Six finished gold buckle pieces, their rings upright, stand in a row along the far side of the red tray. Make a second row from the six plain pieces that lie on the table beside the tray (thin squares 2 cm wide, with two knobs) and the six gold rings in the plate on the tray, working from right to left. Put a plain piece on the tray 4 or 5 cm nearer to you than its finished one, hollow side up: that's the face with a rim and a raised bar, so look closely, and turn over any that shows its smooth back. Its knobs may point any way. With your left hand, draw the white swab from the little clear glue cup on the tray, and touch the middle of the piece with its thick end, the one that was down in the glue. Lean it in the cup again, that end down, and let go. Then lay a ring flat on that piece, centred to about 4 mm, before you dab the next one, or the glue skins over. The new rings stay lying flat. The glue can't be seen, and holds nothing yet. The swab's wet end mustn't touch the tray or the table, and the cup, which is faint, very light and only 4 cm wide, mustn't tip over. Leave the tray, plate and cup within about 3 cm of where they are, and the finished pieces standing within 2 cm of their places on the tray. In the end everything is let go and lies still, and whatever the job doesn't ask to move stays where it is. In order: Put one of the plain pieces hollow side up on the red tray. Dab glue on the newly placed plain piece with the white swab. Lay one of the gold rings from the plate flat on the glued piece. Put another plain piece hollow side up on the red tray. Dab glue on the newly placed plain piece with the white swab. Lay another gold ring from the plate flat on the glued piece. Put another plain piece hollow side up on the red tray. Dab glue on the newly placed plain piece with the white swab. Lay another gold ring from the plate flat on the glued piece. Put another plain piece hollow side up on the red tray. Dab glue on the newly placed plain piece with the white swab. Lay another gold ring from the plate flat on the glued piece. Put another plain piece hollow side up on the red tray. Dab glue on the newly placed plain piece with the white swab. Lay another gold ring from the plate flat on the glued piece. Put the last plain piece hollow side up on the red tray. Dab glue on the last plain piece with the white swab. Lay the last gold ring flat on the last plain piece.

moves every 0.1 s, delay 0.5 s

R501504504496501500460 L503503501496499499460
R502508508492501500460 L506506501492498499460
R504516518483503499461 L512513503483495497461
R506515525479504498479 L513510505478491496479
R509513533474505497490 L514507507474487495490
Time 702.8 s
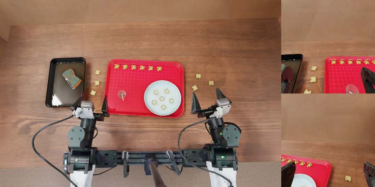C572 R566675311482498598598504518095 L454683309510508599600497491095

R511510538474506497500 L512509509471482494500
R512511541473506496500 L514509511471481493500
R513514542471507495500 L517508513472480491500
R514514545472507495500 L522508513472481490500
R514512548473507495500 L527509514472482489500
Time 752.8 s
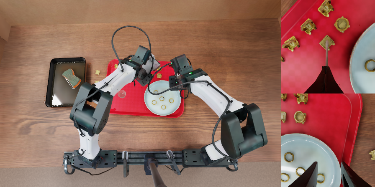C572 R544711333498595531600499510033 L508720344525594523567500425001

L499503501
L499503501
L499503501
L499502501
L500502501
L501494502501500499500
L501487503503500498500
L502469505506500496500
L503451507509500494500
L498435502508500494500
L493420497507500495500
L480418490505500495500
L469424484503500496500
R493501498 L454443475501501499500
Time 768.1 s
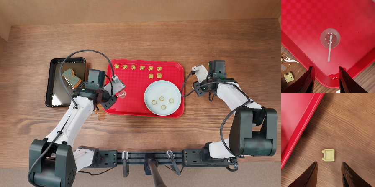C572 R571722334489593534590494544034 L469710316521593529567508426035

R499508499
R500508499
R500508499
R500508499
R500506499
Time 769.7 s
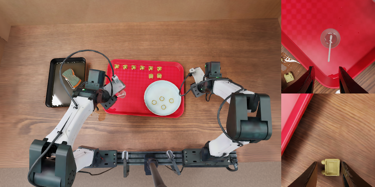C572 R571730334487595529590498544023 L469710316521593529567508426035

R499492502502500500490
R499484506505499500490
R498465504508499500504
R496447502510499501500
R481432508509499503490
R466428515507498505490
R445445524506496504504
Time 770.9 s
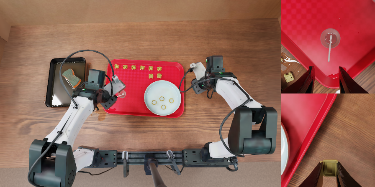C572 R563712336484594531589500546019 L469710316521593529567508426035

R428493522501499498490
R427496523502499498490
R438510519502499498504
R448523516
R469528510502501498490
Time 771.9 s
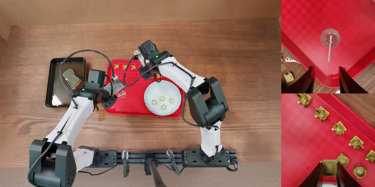C572 R505719350480595525581502558019 L469710316521593529567508426035

R498499498502499498504
R498498498
R498499498502499498490
R498499498
R498498499502499499504
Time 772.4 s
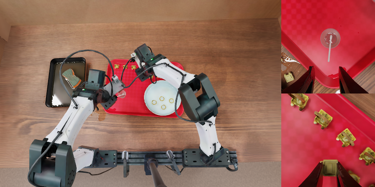C572 R503724352480594526582502557019 L469710316521593529567508426035

R499499499
R501499499501500499490
R501499498
R501499498500500500504
R501499498
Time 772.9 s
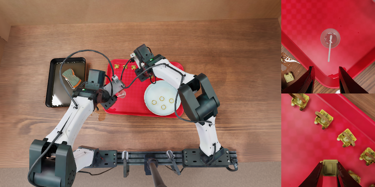C572 R503724351480594527582501557019 L469710316521593529567508426035

R500498499500500500490
R499496501
R499495502501500501504
R499495502
R499495501501500501490
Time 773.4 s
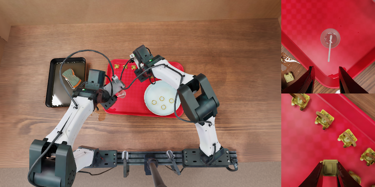C572 R503725351482594527582499557019 L469710316521593529567508426035

R499495502
R499496501501500501504
R499496501
R499496501501500501490
R499496501
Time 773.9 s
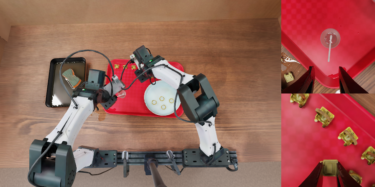C572 R503725351482595527582499557019 L469710316521593529567508426035

R499496501500500501504
R500497501
R500498500500500500490
hold
R500505501499500500504
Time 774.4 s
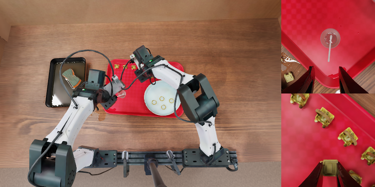C572 R503724351482594527582499557019 L469710316521593529567508426035

R499512500
R499516500498500499490
R500522500497500498490
R501522498497500498504
R501522498496500498500
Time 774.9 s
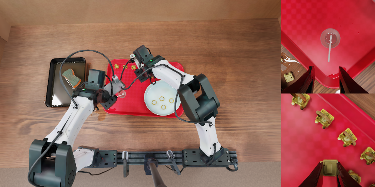C572 R503724351481594528582499557019 L469710316521593529567508426035

R502522497496500498490
R502522497496500497490
R502522497496500497504
R502522497496500497500
R502519497496500498490
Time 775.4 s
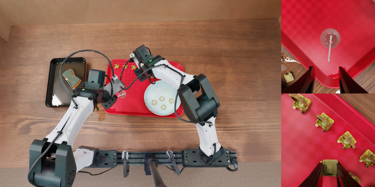C572 R502723352480593529582499557019 L469710316521593529567508426035

R501510499
R499502501500500500504
R499499501
R499499501500500500490
R499499501
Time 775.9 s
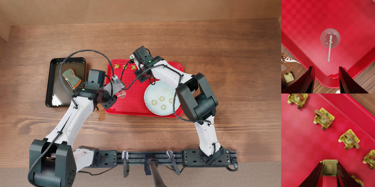C572 R503728351482595526582499557019 L469710316521593529567508426035

R499499502500500501504
R499499501
R499499501500500500516 L502507501499501500500
R500499501500500500516 L504514503497502499500
R499490503502500501510 L506523504495503498500
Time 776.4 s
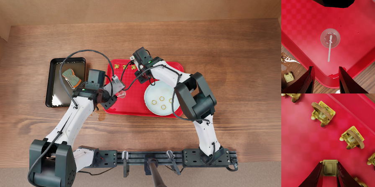C572 R503729351483595526582499557019 L469710316521593529567508426035

R498482503504500502500 L508531503493505498500
R502463498505500503500 L508528501493505497500
R506445494506500504500 L507523500494505497500
R520439474505500503500 L505515499496503498500
R534445455504500502500 L504509499498502498500
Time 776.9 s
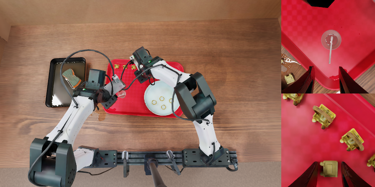C572 R502729351482595526582500557033 L469712317521594528566507425035

R547469438 L503506499
R552487432 L503506499
R551505435499500498500 L502506498
R548513440 L502506498
R537517456 L502505498
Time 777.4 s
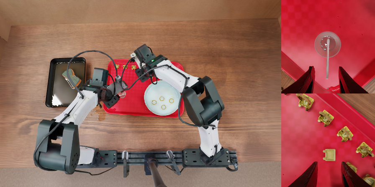C572 R506714346479593530582500557033 L471719318524595522564502423035

R528518469 L501503499
R517511484
R512505490
R509500495
R508498496
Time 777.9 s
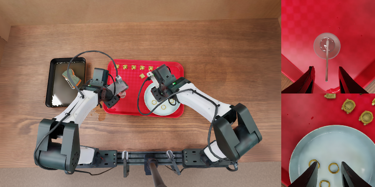C572 R524715320481594528582500557033 L471720318525594521563501422035

R508498495
R508499495
R506499497
R504500498
R502501499
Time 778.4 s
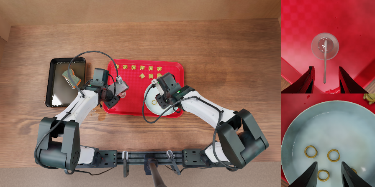C572 R527718318481594528582500557033 L472720318525594521563500422035

hold
hold
hold
L500500500500500500465
L500500500500500500465
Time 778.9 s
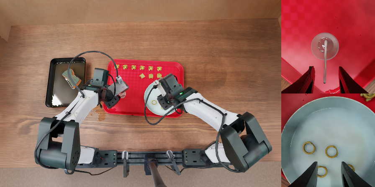C572 R529718316481594529582499558033 L472720318525594521563500422035

L500500500500500500488
hold
hold
hold
L501493503503500499500
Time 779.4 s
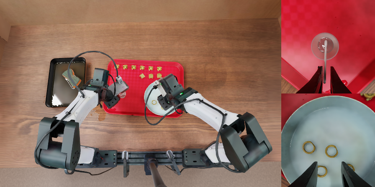C572 R529718316481594529582499558033 L472720318525594521563500422002

L501485505505500499500
L501468502510500498499
L500450500514500497500
L505442505509500496500
L510445510502500495500
L527459534498500495500
L543472549497500496499
L551494552495499498499
L550505550496497500500
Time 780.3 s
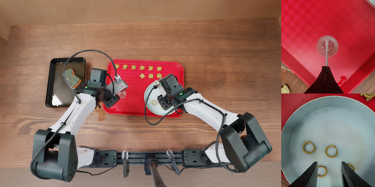C572 R529718316481594529582499558033 L472710317527592528563505422002

L540519543499496502500
L531531536501495503500
L518529525501495503500
L510521518501495502500
L505504514503496501500
